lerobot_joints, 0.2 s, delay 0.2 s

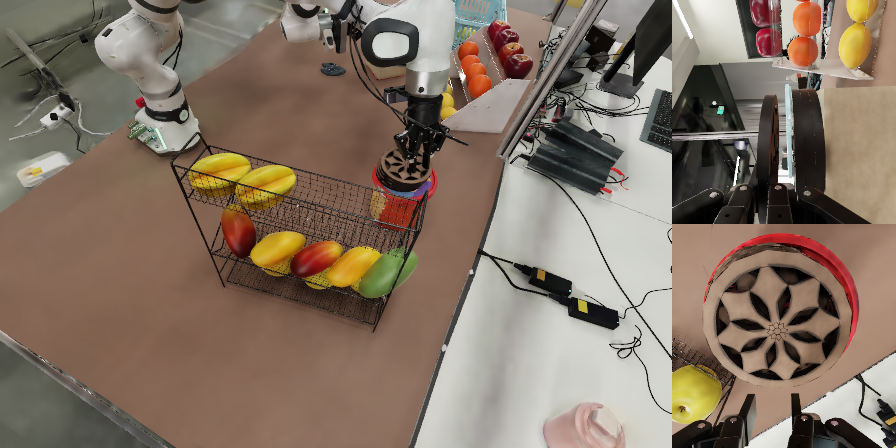R joints 4 34 4 -79 -19 124 -121, 776 -473 248, 25 -22 -94, 65 76 0, 32. L joints -59 37 -19 -115 71 66 -66, 353 205 203, 72 69 2, 0 4 -100, 10. Camera 855 -1143 871, -23 54 -81, 88 47 6
{"right_j1.pos": 4.5, "right_j2.pos": 33.6, "right_j3.pos": 3.8, "right_j4.pos": -79.1, "right_j5.pos": -19.5, "right_j6.pos": 124.1, "right_j7.pos": -121.3, "right_grip.pos": 37, "left_j1.pos": -58.6, "left_j2.pos": 37.1, "left_j3.pos": -19.3, "left_j4.pos": -115.4, "left_j5.pos": 70.7, "left_j6.pos": 66.4, "left_j7.pos": -65.6, "left_grip.pos": 12}

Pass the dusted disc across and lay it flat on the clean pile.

{"right_j1.pos": 3.5, "right_j2.pos": 39.0, "right_j3.pos": 3.6, "right_j4.pos": -71.6, "right_j5.pos": -19.2, "right_j6.pos": 122.7, "right_j7.pos": -123.5, "right_grip.pos": 38, "left_j1.pos": -58.4, "left_j2.pos": 38.6, "left_j3.pos": -19.3, "left_j4.pos": -113.9, "left_j5.pos": 70.6, "left_j6.pos": 67.7, "left_j7.pos": -67.6, "left_grip.pos": 0}
